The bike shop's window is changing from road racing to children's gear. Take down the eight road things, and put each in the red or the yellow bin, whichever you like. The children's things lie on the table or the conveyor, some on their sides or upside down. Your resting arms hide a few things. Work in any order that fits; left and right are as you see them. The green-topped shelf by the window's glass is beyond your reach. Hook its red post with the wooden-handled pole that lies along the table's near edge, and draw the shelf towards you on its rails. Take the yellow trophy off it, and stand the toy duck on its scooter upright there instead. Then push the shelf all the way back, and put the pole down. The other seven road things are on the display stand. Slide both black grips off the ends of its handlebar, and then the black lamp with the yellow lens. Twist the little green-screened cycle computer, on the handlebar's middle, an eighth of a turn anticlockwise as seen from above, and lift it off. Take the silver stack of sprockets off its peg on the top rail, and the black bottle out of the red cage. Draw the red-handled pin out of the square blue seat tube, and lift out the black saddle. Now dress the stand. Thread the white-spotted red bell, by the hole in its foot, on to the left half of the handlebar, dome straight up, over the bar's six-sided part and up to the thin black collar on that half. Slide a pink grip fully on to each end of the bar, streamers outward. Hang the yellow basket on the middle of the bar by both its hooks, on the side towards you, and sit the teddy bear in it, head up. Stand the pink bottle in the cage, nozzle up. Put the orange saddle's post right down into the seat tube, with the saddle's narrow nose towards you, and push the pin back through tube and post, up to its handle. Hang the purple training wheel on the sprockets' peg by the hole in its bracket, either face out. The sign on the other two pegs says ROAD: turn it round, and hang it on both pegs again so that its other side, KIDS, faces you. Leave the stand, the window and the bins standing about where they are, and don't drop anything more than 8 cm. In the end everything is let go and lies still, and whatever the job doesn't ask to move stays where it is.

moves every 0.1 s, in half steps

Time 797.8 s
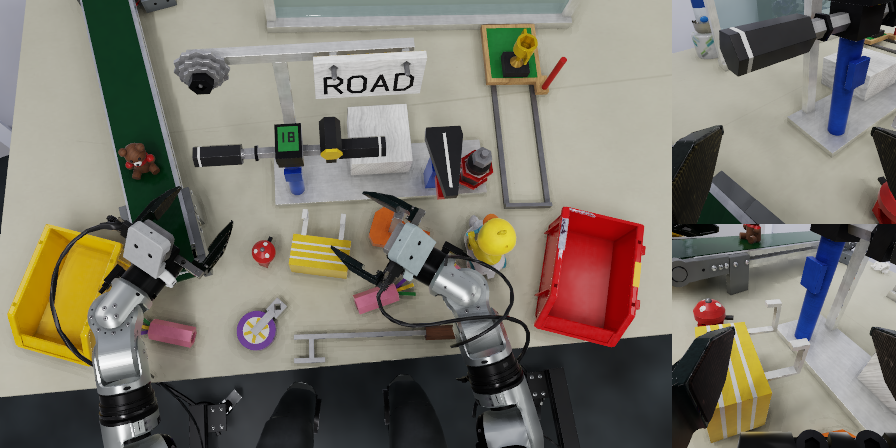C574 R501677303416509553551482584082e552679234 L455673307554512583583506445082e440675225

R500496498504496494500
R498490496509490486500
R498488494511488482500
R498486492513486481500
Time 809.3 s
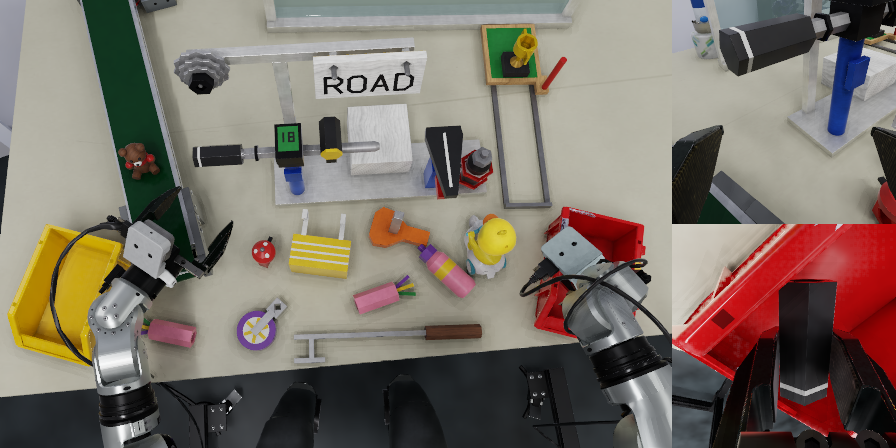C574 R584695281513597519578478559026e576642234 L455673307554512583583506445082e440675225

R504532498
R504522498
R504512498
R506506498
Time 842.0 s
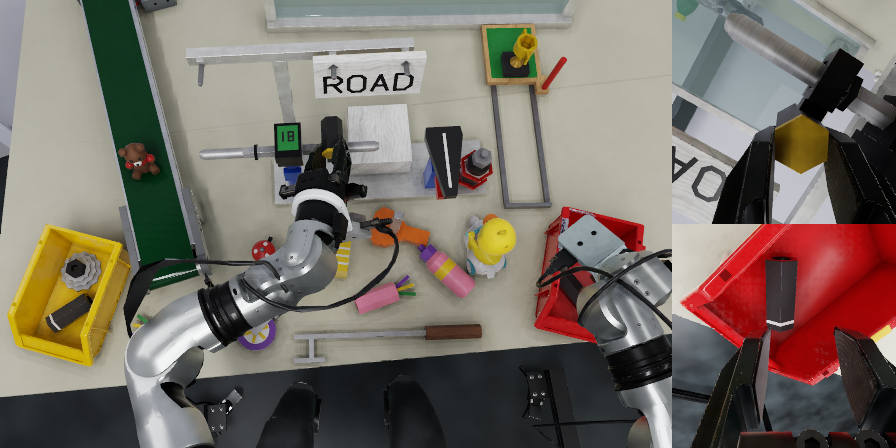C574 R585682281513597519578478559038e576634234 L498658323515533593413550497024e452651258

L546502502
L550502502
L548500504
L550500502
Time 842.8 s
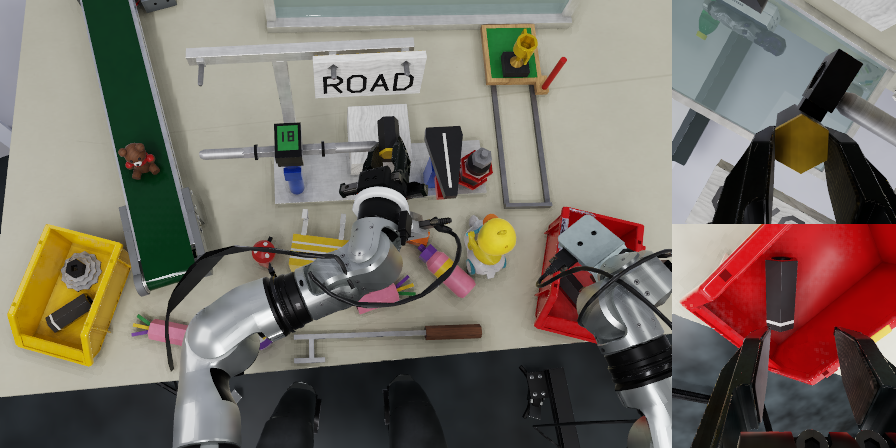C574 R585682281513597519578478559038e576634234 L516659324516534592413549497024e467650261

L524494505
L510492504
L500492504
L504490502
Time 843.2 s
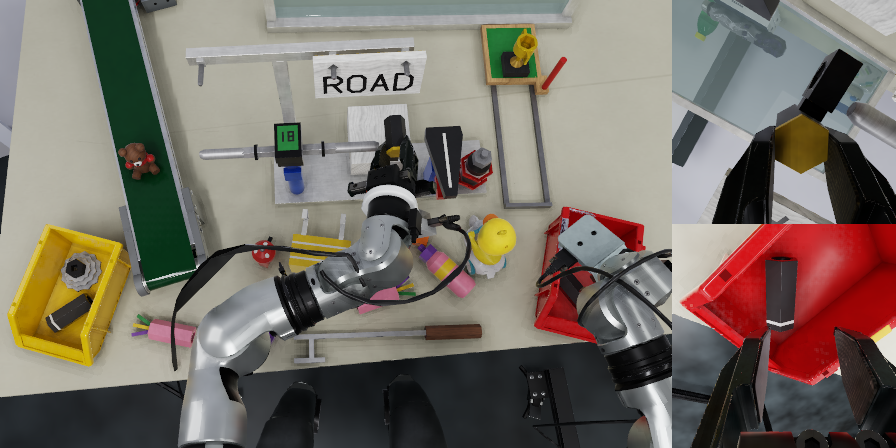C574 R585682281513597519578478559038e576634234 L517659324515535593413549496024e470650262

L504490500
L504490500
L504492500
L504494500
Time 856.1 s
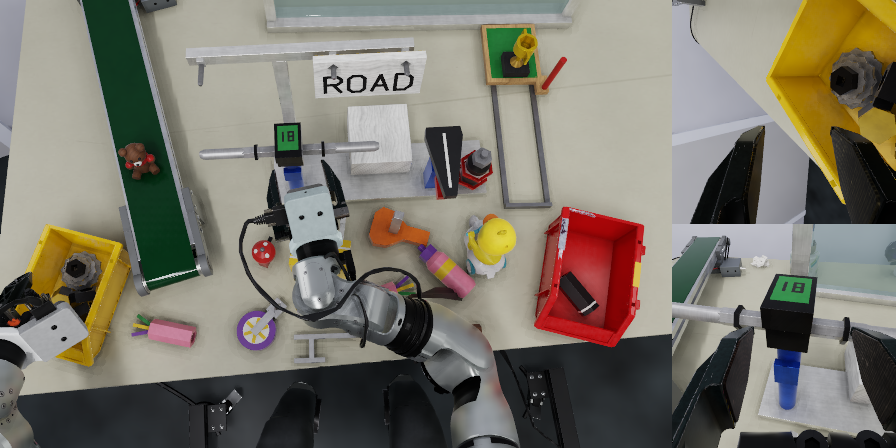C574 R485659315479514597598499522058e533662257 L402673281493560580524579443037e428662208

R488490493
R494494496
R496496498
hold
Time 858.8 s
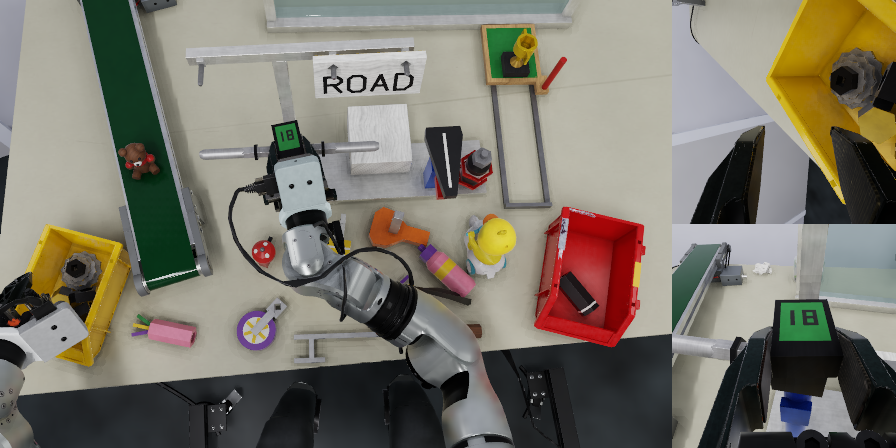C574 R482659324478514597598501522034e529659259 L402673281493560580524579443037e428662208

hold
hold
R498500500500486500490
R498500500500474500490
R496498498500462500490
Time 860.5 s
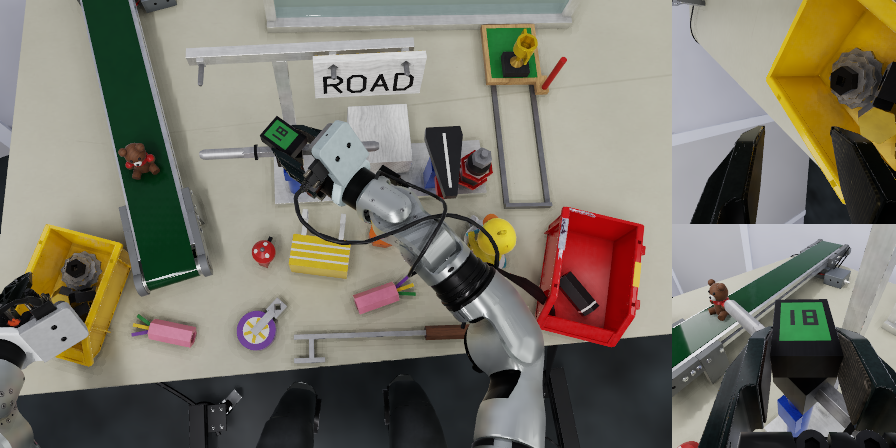C574 R480655323422515560561499579034e544651260 L402673281493560580524579443037e428662208

R510480504
R512490507
R512490507
R512490509
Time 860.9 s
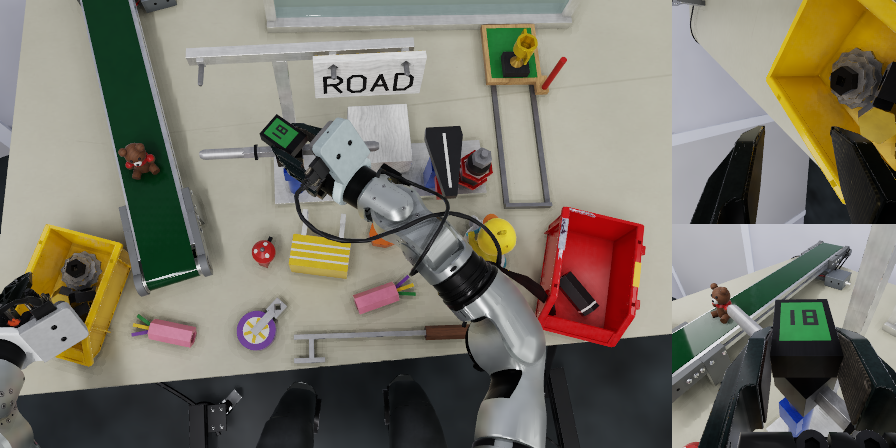C574 R481654323422514561561500579034e544650261 L402673281493560580524579443037e428662208

R508492506
R506496504
R504496502
hold
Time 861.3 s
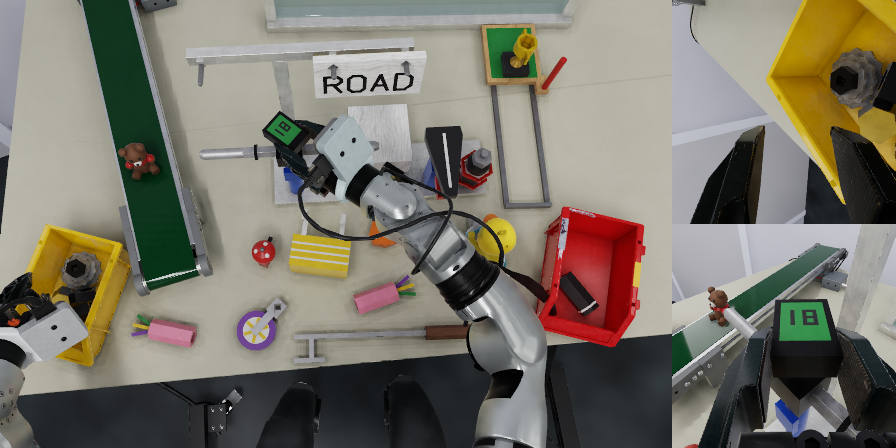C574 R481653324422514561562501578034e545650260 L402673281493560580524579443037e428662208

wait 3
R520494491500496506490
R539488484497492514490
R563488469497488520490
R576486461497486524490
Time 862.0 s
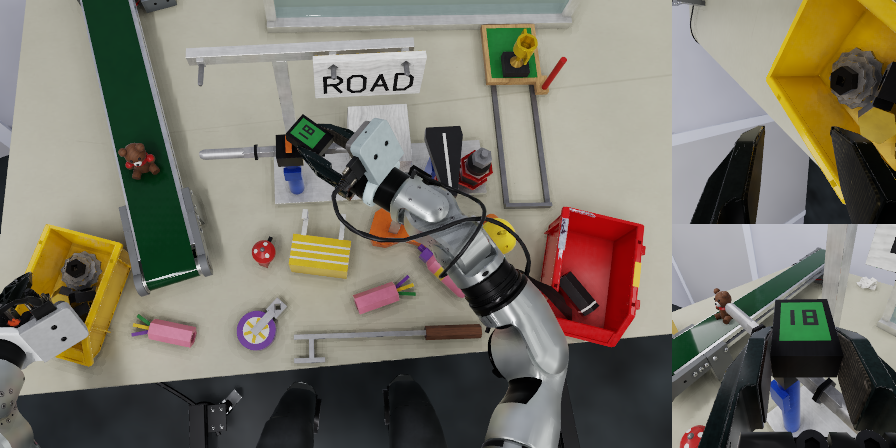C574 R491653321420509559559507580034e552652257 L402673281493560580524579443037e428662208

R600490455499492522490
R610492453501496522490
R620496451503504516490
R622498452506508510490
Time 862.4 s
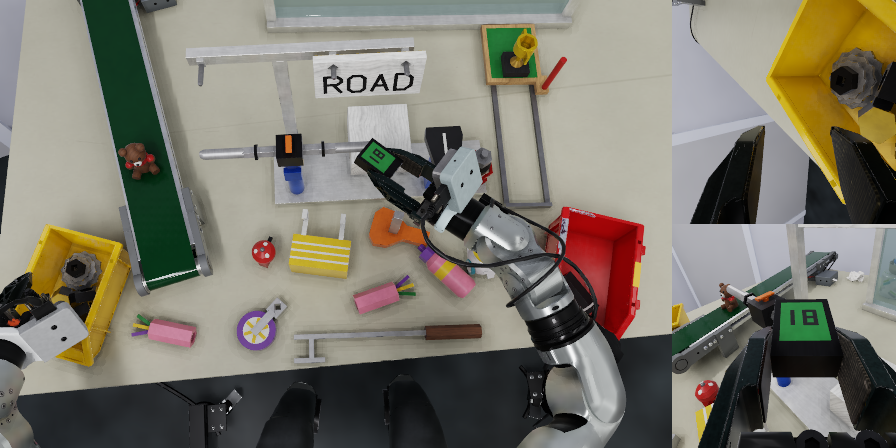C574 R513655314420503560560514579034e567654244 L402673281493560580524579443037e428662208

R624502454506516500490
R622504456506520496490
R618502457506524490490
R614502459507526486490
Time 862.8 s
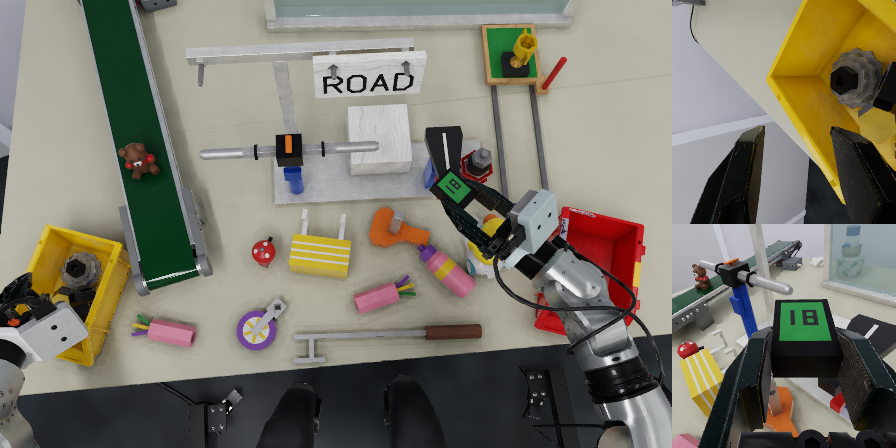C574 R536659306429507570571510570034e577650228 L402673281493560580524579443037e428662208

R604504463505526482490
R596500466505526480490
R590500468503528478490
R588504468499528476490
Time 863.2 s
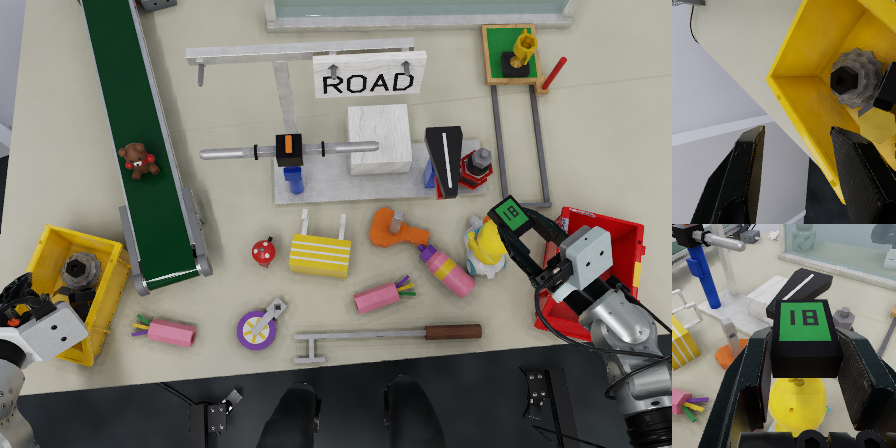C574 R553663298443518581582501557034e580642216 L402673281493560580524579443037e428662208

R587502470499528474490
R589504470497530470490
R596518462490532463490
R604528455482534459490
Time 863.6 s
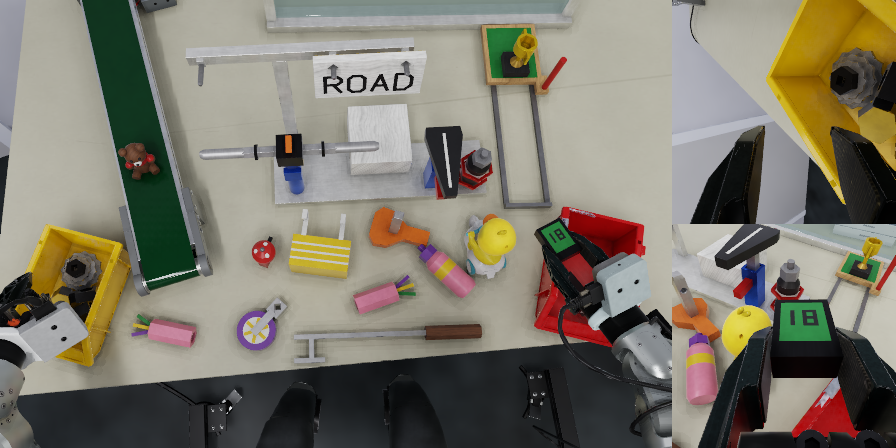C574 R569666291463531588590488542034e580637208 L402673281493560580524579443037e428662208

R598540450476532459490
R590552448472530463490
R564562453473522473490
R546570460475516481490
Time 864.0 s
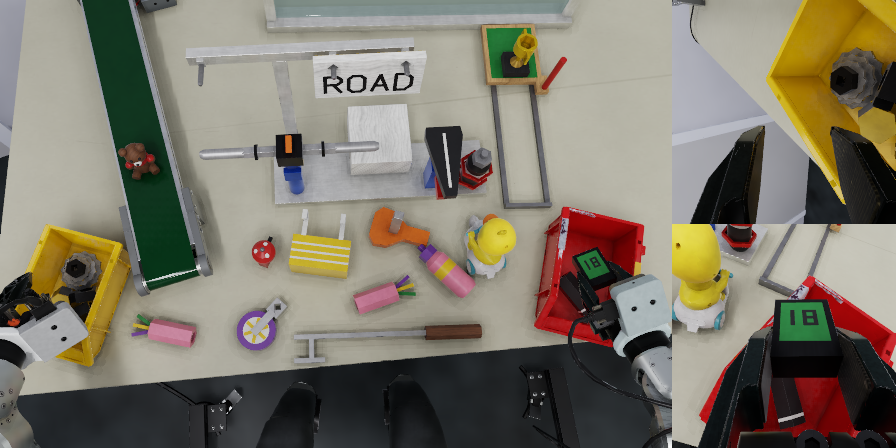C574 R580674285482547586592476532034e579636203 L402673281493560580524579443037e428662208

R527572471482510489490
R521576477486506493490
R517562485492504496490
R517556485492504498490
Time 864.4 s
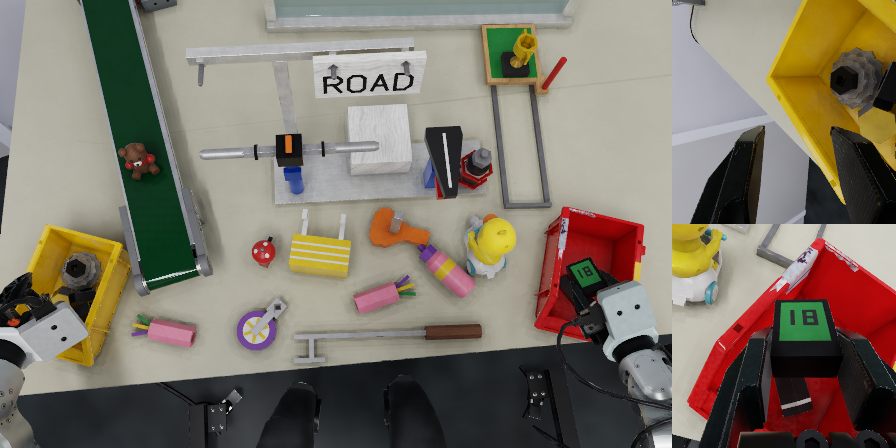C574 R581682284484551585591475532034e579639204 L402673281493560580524579443037e428662208

R515552483492506498490
R515548483492504498490
R515538481492504498490
R515528481492504498490
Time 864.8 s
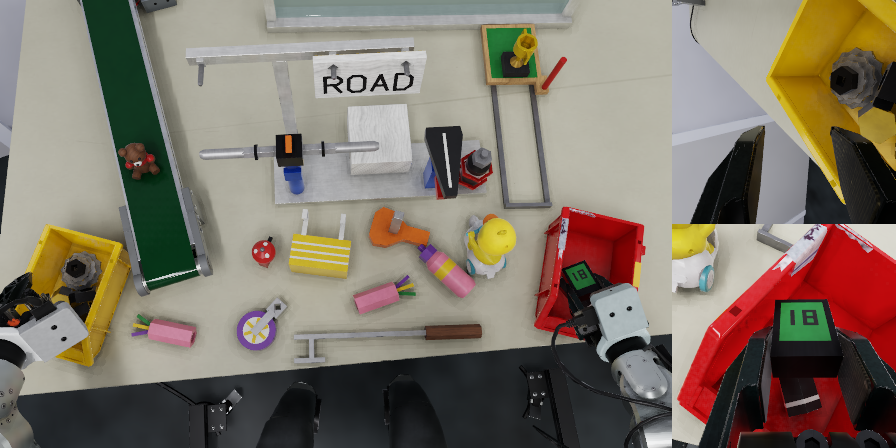C574 R582687284485551584591475532034e579641205 L402673281493560580524579443037e428662208

R511520482492504498490
R511518484494504498490
R513518485494504498490
R513516485494504498490
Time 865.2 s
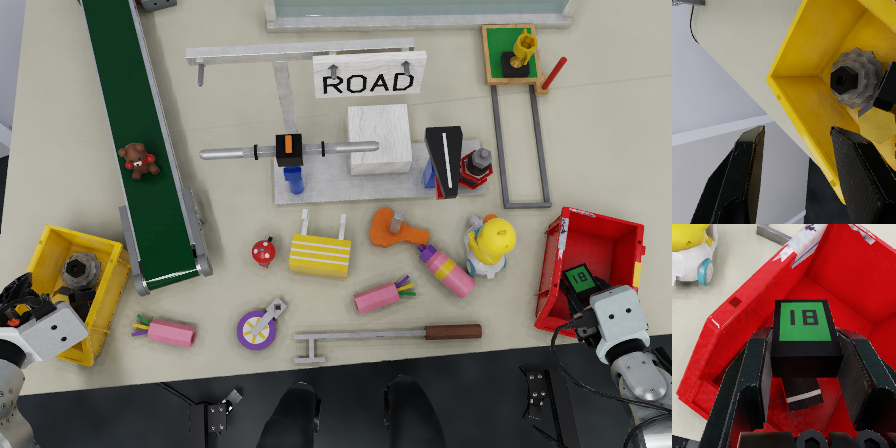C574 R582688283485552584592475532034e579641205 L402673281493560580524579443037e428662208

R511512488494504498490
R506508492
R504502496
hold
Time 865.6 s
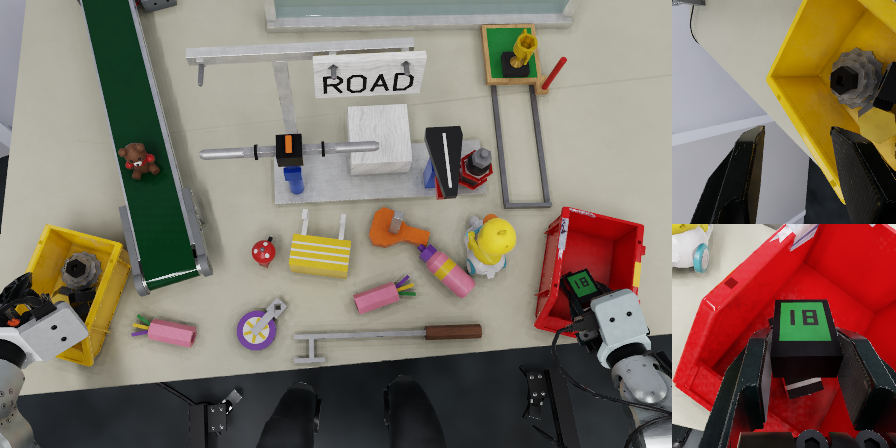C574 R583689281487554583592475531034e579641204 L402673281493560580524579443037e428662208

hold
hold
R498500500500500500514
R498500500502500500514
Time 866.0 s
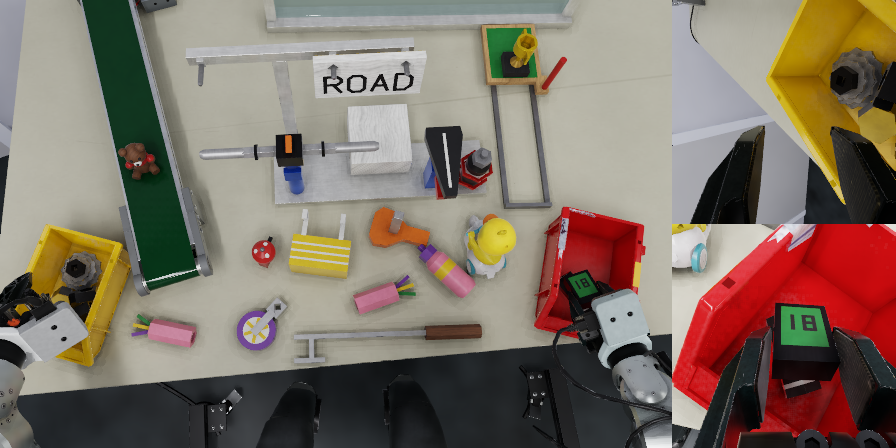C574 R584689281487554583592475530041e579641204 L402673281493560580524579443037e428662208

R500500500500500500510
hold
hold
hold
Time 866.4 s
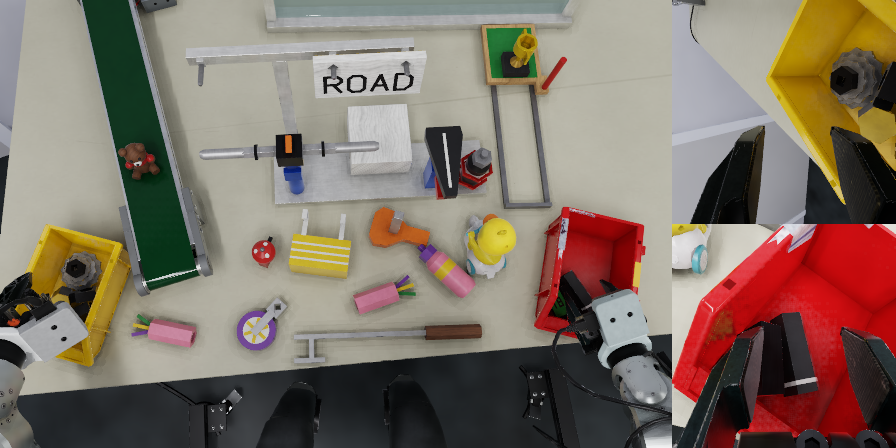C574 R583689281487554583592475530046e579641204 L402673281493560580524579443037e428662208

hold
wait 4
R498480500
R498458500
R494434502502498502500
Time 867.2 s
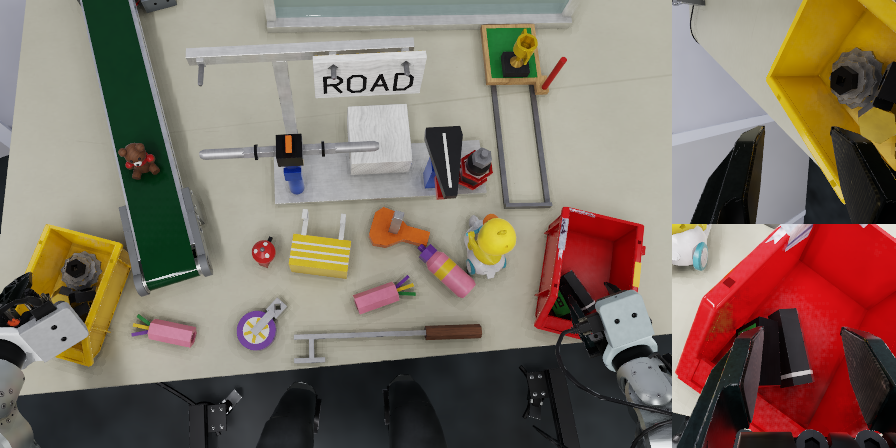C574 R584686280488556582592474531046e579638203 L402673281493560580524579443037e428662208

R492420508506496504500
R474440507506484510500
R458462508507472518500
R448488500505464518500
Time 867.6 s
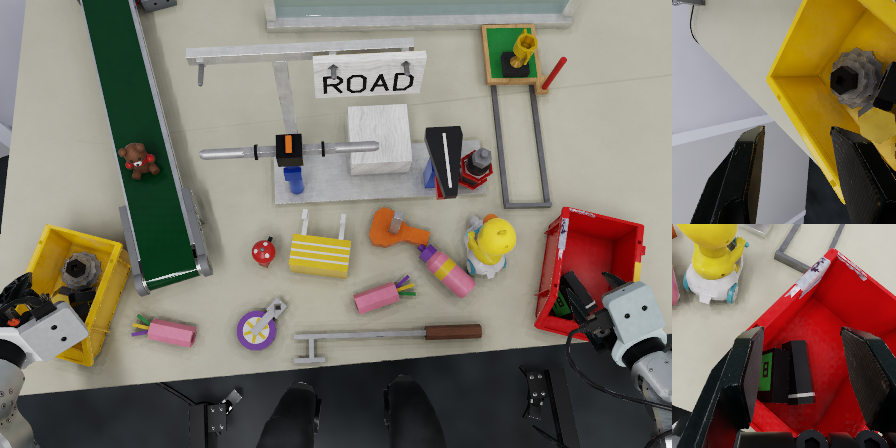C574 R578677281474553581588479542046e579636203 L402673281493560580524579443037e428662208

R446498494503460516500
R443508487500458510500
R445512487498456504500
R447516488496454496496
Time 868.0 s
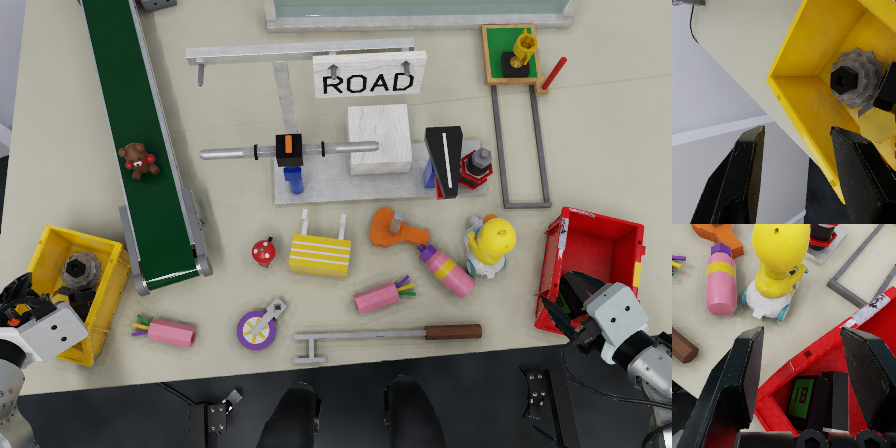C574 R568677280451550571576484563046e579637205 L402673281493560580524579443037e428662208

R451516486496454492500
R457518484497458488494
R459518482499458486500
R461518482497458484495
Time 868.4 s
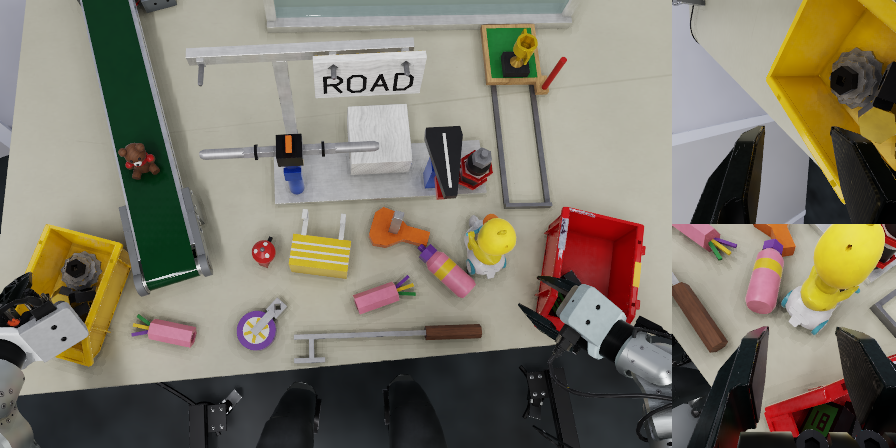C574 R560680278438555555555480581039e580637209 L402673281493560580524579443037e428662208

R463520480497458484500
R463526478493458486500
R463530474491456486500
R465538468487454485500
